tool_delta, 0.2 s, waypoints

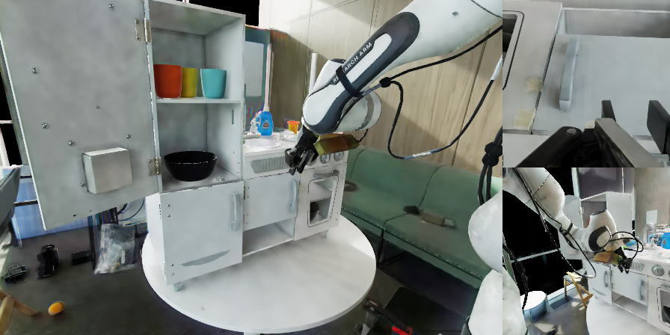R 150 233 769, -18 89 41, -86 6 -52, 30. Camera 629, 1 29 96, 100 -3 0

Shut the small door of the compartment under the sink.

done
